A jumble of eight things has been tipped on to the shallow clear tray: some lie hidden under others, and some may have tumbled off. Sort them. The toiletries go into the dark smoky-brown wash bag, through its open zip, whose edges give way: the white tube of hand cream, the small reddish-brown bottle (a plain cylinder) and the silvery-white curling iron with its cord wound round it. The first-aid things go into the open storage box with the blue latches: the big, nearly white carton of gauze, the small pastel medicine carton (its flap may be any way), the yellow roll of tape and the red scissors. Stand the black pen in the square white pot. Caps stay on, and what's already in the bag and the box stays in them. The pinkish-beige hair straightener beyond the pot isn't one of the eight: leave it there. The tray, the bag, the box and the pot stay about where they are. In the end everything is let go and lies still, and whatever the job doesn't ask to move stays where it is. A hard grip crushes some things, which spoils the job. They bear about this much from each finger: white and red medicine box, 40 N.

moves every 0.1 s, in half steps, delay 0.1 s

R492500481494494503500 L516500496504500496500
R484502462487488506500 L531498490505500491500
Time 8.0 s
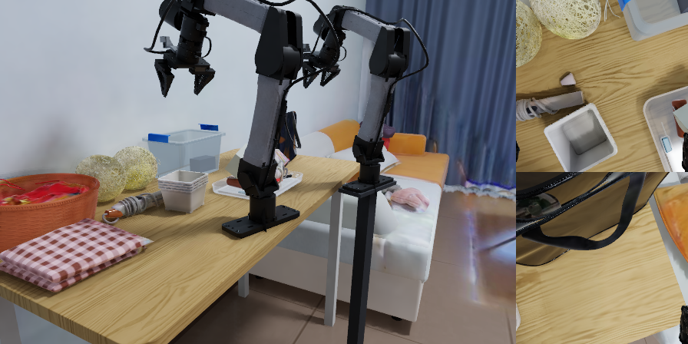C515 R551511591470588537573497568094 L449513496470589534574499567094

R468518429475474513500 L560514479512498484500
R452536399462462518500 L589528466519498476500
R448556381454452523500 L608542455523494471500
R453560374453450526500 L610542457527492469500
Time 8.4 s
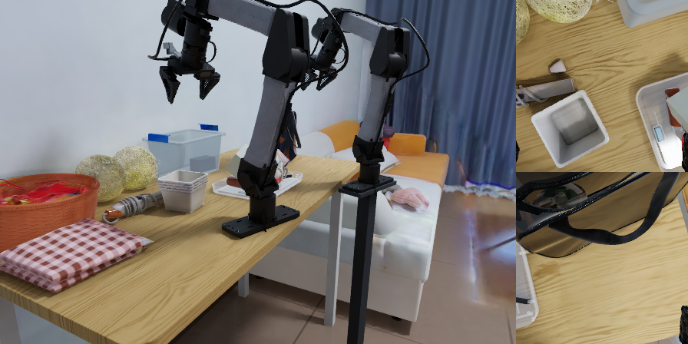C515 R546515585463590524567508574094 L455517492475590536573493568094

R463552389461458525500 L595544465523494471500
R469542405470464524500 L579544473519496474500
R478528428480474518500 L561534485514498480500
R484516447488482516500 L549526490510502485500
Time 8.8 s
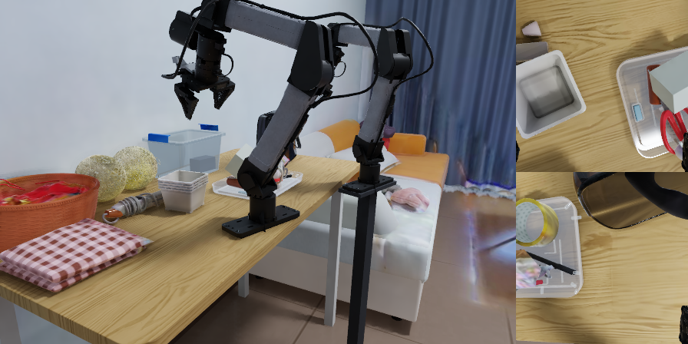C515 R542527572455589498553528580094 L466525485482589542566479572094

R486500465495486513500 L536512498507504489500
R489492473497490510500 L528504501505504491500
R491488477499492510500 L527500503505504493500
R494488479499492508500 L526500501505504493500
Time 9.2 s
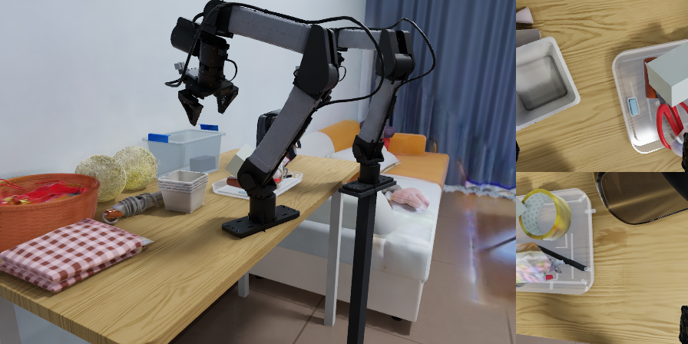C515 R541529569453588494549532581094 L468527484484589543565477572094

R495488476499492508500 L526500501505504493500
R495490476499492508500 L526500501505504493500
R496490480497494506500 L522500501503504494500
R498496486 L516500500504504496500
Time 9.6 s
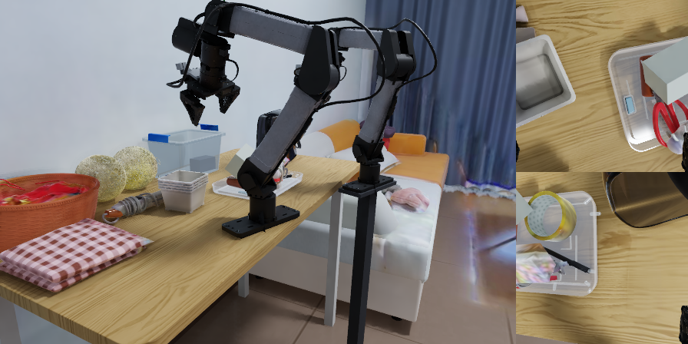C515 R541528568450587494547533582094 L470527484485588544565475572094

R499500492 L510502501
R501502494 L504500500
R504502496
R504502498
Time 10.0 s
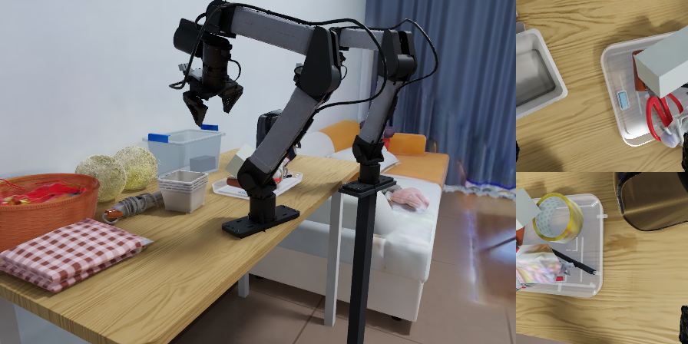C515 R540527567449585493545534583094 L472527484488588546566473570094

hold
hold
hold
hold
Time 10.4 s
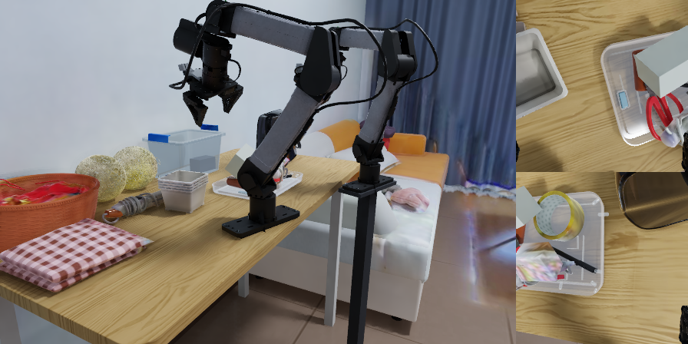C515 R540527566449586492545534582094 L472527484488588546566473570094

hold
hold
L499496506495498509478
L499494512492498517478
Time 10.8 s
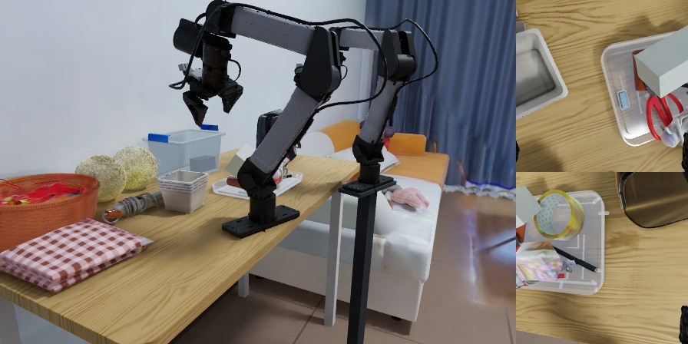C515 R540527566449586492545534582094 L472527484488588546566473570089

L509500525488508534488
L510506535486512550500
L515520545483522562500
L512524551484526570500
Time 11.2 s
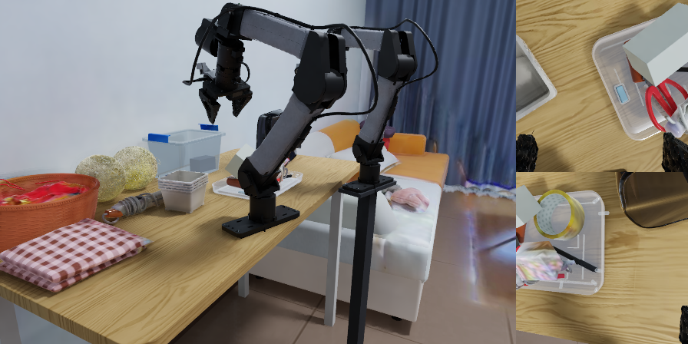C515 R540527566449586492545534582094 L480528489484589542580486558073

L507526558484530574500
L505522562487530576500
L508522568488532574500
L512526573486534572500
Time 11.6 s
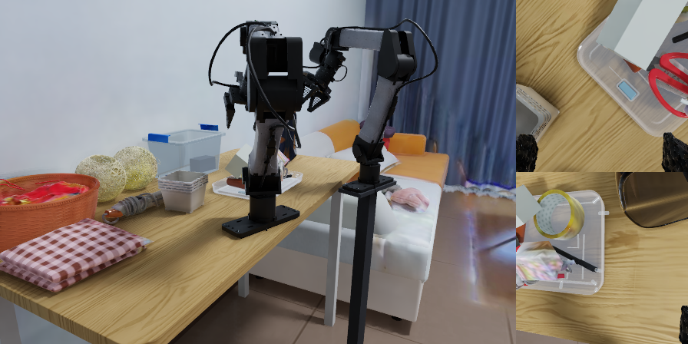C515 R540528566449586492545535582094 L491536497471587539595522522073

L517530575485532564500
L520530572486530558500
L516524567494524549500
L515524561495522543500
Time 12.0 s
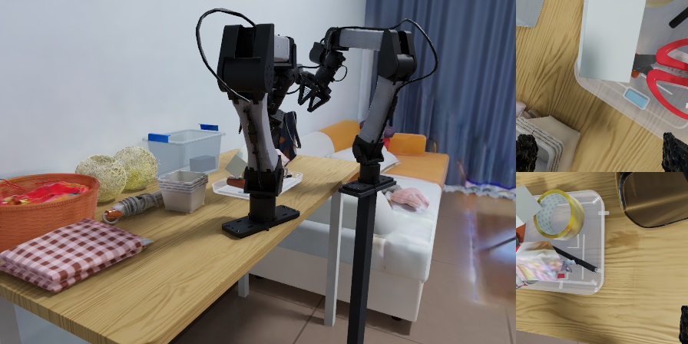C515 R540528566449586492545535582094 L497543504459585533589545497073

L506516550500514532500
L503514542501510526500
L495506531504506520500
L495498523506504517500
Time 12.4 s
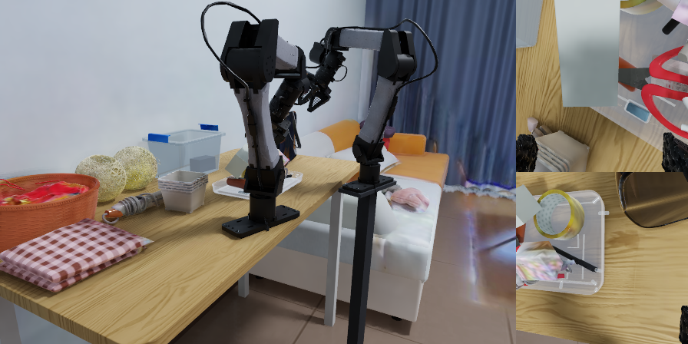C515 R540528566449586492545535582094 L500547510453582532584553487073

L492494517508502515500
L492494515508502515500
L492496515508500513500
L492496515508500513500
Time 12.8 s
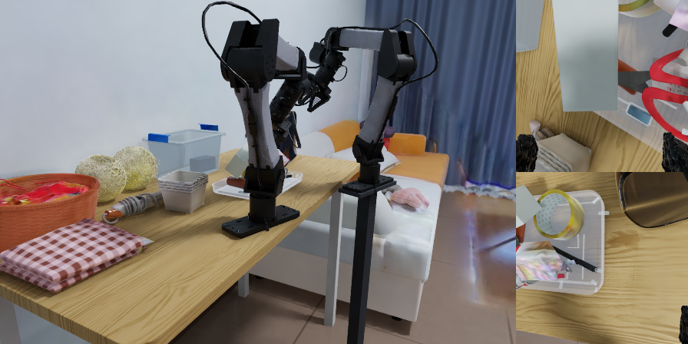C515 R540528566449586492545535582094 L500547510452581533583554486073

L493496513505500511500
L493496509505500509500
L494496505505500506500
L496498502
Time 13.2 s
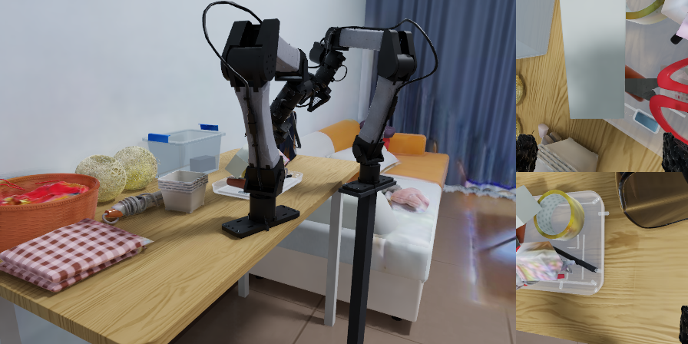C515 R540527566449586492545535582094 L499547512448578535580559487073

hold
hold
hold
hold
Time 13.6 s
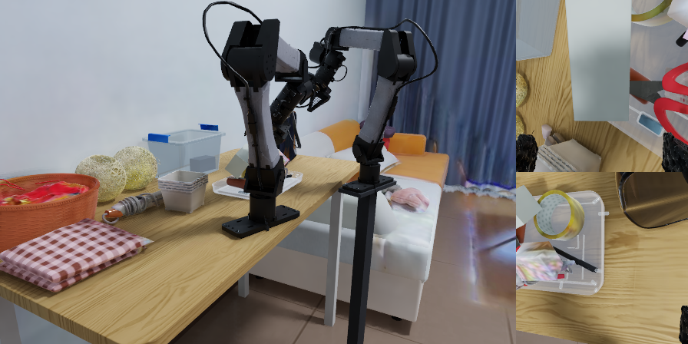C515 R540527566449586492545535582094 L499547512447577535579560487073

L497508512502502498500
L493518527504506498500
L480536537504504498500
L467550542504504498500
L464552538
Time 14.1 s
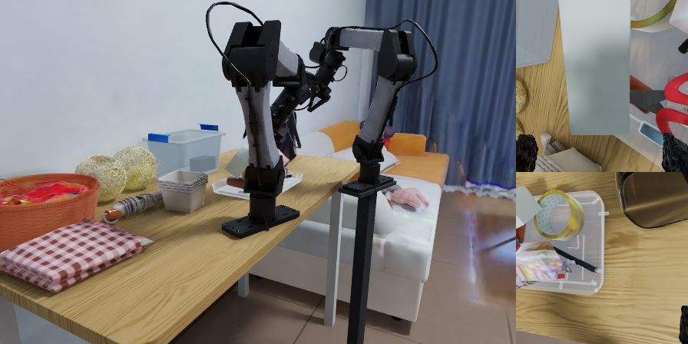C515 R540527566449586492545535582094 L495552515447576536578561487073

L470550536504502496500
L482542534503504494500
L486540532501502492500
L488534521499502492500
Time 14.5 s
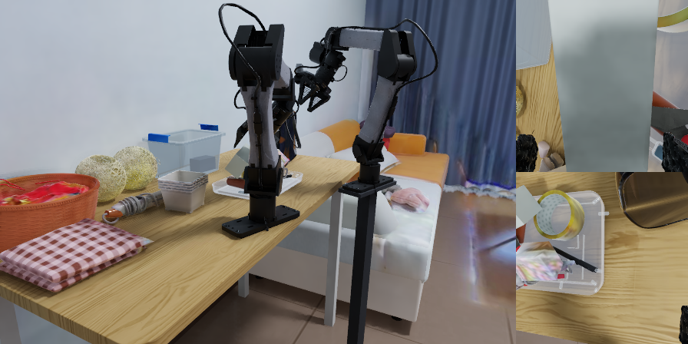C515 R540527566449586492545535582094 L490559518445576536577562487073

L492528515499500492500
L499520510499502492500
L503514510499502492500
L505512507499502492500
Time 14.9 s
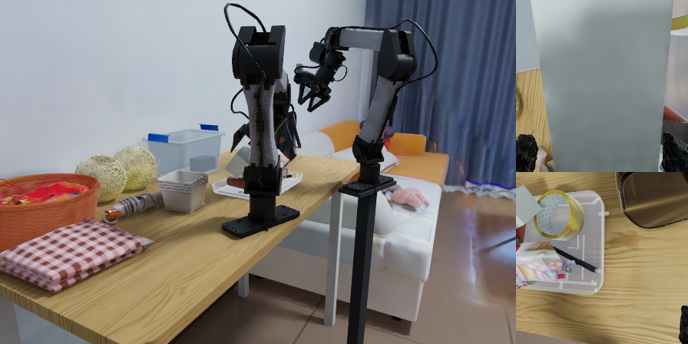C515 R540527566449586492545535582094 L488561519445576535577562487073

L505512506499500492500
L504510504499500492500
L502512504499500492500
L502510502499500494500
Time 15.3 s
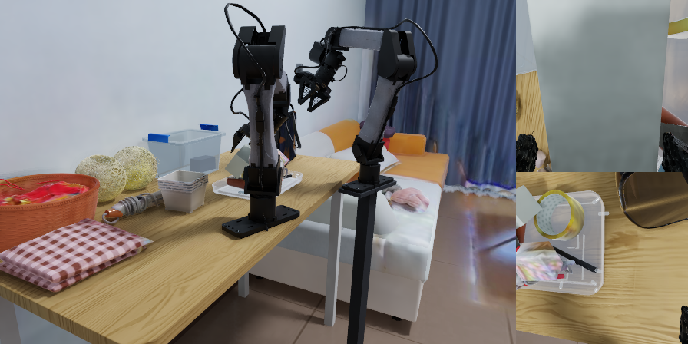C515 R540527566449586492545535582094 L488561519446577536578561487073

L502506502
L504504502
hold
hold
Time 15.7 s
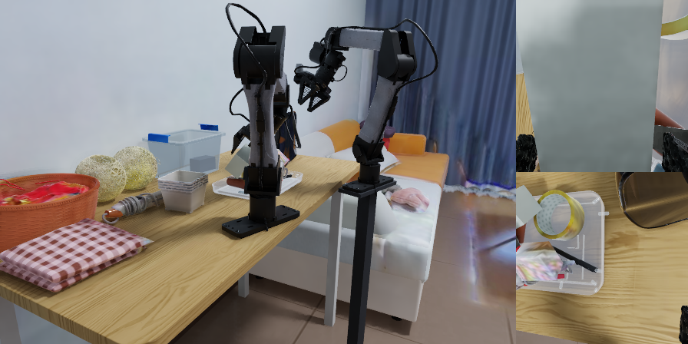C515 R540527566449586492545535582094 L488562520448578535579559487073

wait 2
L500498500500500500495
L500498500500500500495
L500498500500500500493
L500498500500500500493
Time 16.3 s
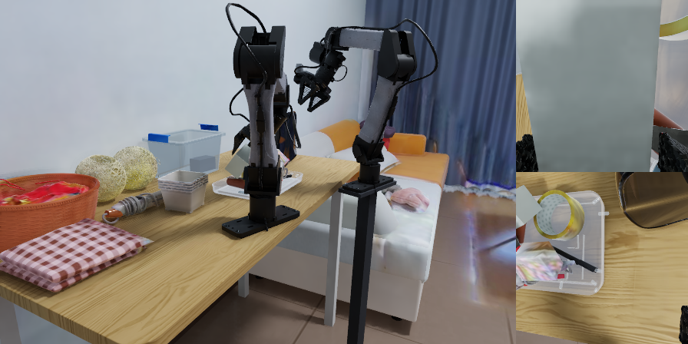C515 R540527566449586492545535582094 L489563520448578535579559486067

L500498500500500500493
L500498500500500500493
L500498500500500500493
L500498500500500500493
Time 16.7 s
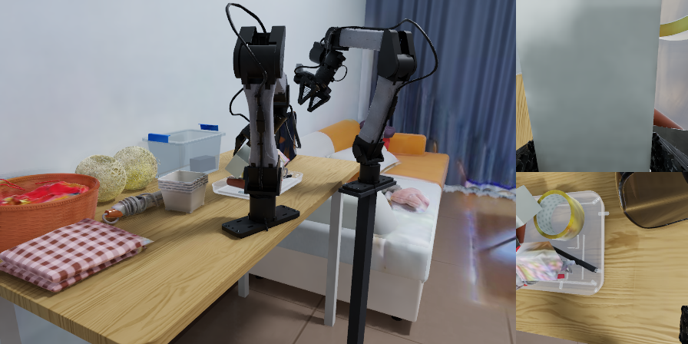C515 R540527566449586492545535582094 L489563520448578535579559486057

L500498500500500500493
L500498500500500500493
L500498500500500500493
L500498500500500500493
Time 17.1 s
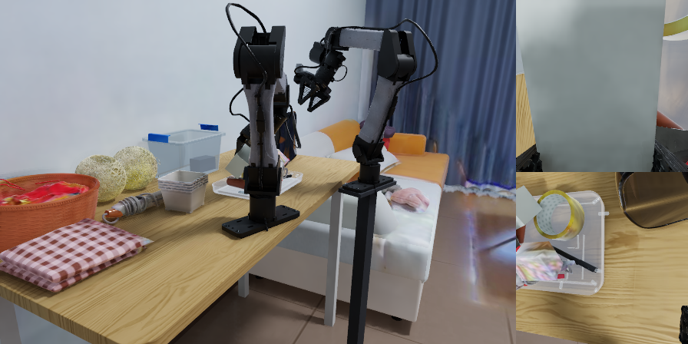C515 R540527566449586492545535582094 L489563520448578535579559486049

L500498500500500500495
L500498500500500500495
L500498500500500500506
hold
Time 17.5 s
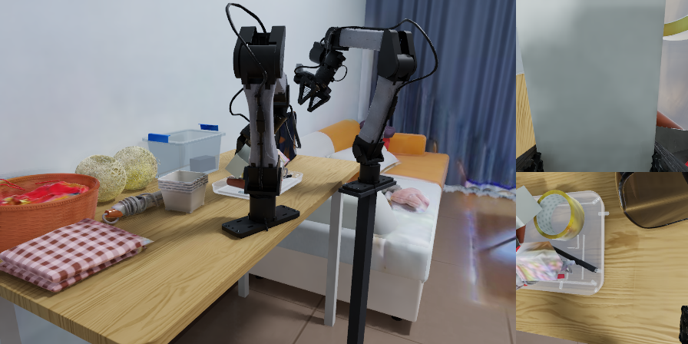C515 R540527566449586492545535582094 L489563520448578535579559486048

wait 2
R497496490506488503482 L500486496498500500500
R494494483513476509482 L499474490494500501500
R492502469524456515490 L498456496496500496500
R491510455531438523500 L496442502499498494500
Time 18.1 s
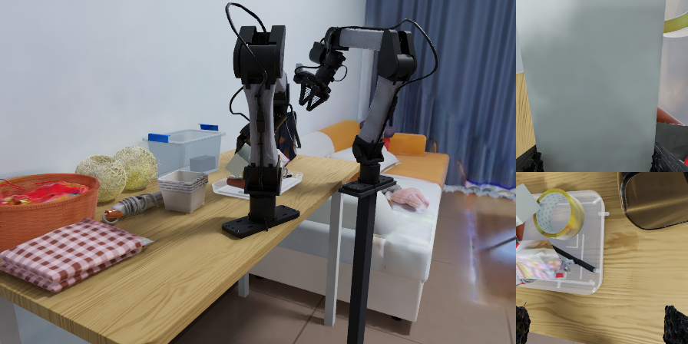C515 R540527566449586492539531587076 L489560519448579534580559485048

R489524441538424530500 L474436517508486483500
R485530439543414537500 L453438528515474472500
R480532444547410543500 L430436538520456462500
R476530448550408547500 L423440545521446453500
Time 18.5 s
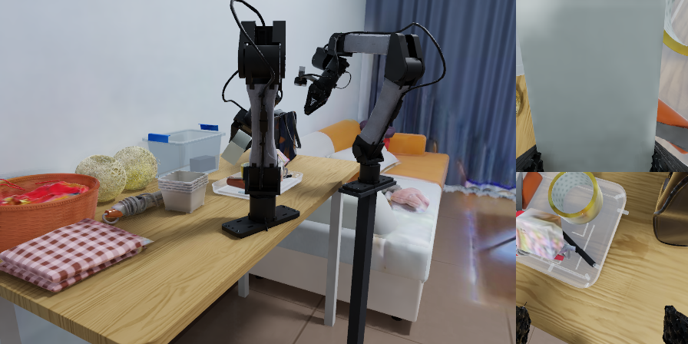C515 R541532559445583488508520598076 L483551523452581534585552498048

R474528453552410550500 L423448549520438447500
R474528453554410552500 L427454547520430445500
R473528455557414556500 L432460542518426444500
R473526457559416558500 L436464540516424444500
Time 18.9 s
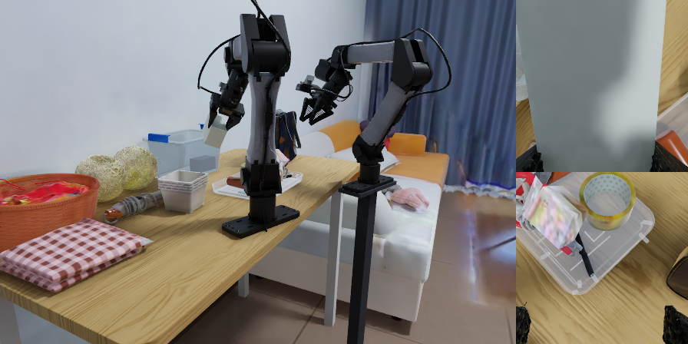C515 R540539553438576482467495594076 L466540532460587529589531533048

R469528457559420558500 L434470538512422444500
R469528457559422558500 L432474536510422447500
R467530457555430554500 L430484538506428451500
R467528459550438553500 L430494538505434457500
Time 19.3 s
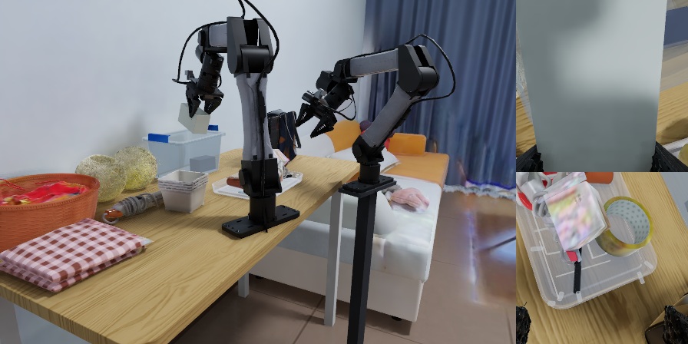C515 R538546548430568477440463571076 L450532542469592524574507567048

R469524461541450546500 L442514535504448465500
R472520465533460541500 L451530530503458471500
R476516468520470532500 L476538515499472478500
R483514472511478523500 L487534510498480484500
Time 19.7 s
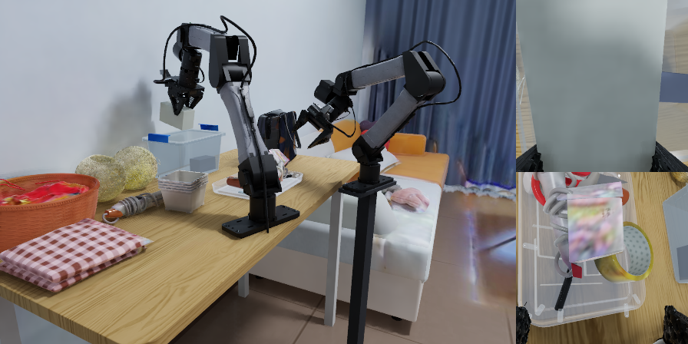C515 R534552543426562473434441546076 L437532550475594523555495583048

R489506477504484518500 L500526502499488488500
R492500481500488514500 L502514502499492492500
R496496482497492512500 L502510500499494494500
R498498480495492511500 L500510500499494494500
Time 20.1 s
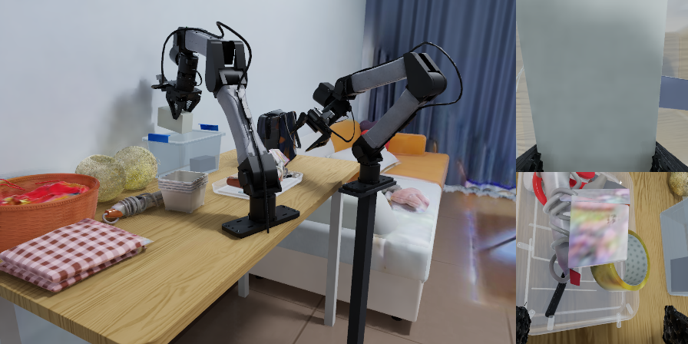C515 R533553543425560472434436539076 L436535550477595521551494586048

R498500480495492509500 L500512500499494494500
R498500480495494509500 L500512500499496494500
R498500482495494507500 L500512500499496494500
R499498488496496504500 L500508500
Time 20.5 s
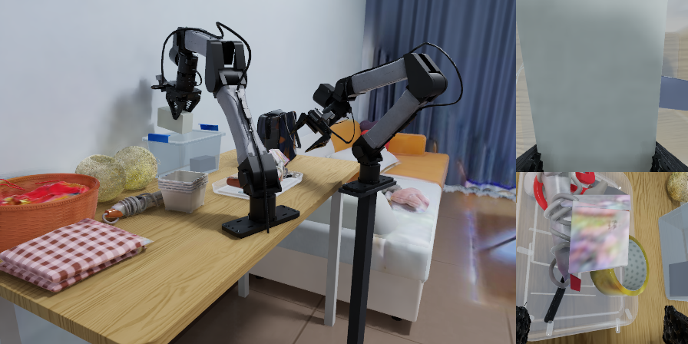C515 R533553541424558470435434539076 L436535550478595520550493587048

R499496494 L502504500
hold
hold
hold
